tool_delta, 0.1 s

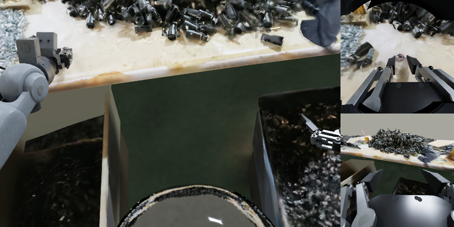R 277 751 447, -37 28 88, 92 -1 39, 98. L -360 845 718, 3 57 82, 100 0 -4, 33. Camera 854, -6 86 51, 100 7 0

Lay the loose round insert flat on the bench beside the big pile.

L500500500500500500467
